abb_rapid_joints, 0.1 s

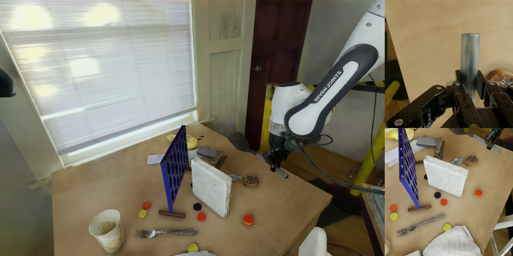R joints -17 10 -3 -147 0 156 18, 424 -147 80, -1 1 -100, 60 80 0, 21. Camera 429 522 601, 42 -78 -47, -89 -45 -7
MoveAbsJ [-16.7,10.1,-2.8,-146.7,-0.4,156.1,17.8], vmax, fine, tool0;
g_MoveTo 21.4;

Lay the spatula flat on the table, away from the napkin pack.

MoveAbsJ [-17.2,16.2,-2.7,-145.7,0.4,162.0,15.9], vmax, fine, tool0;
g_MoveTo 0.4;
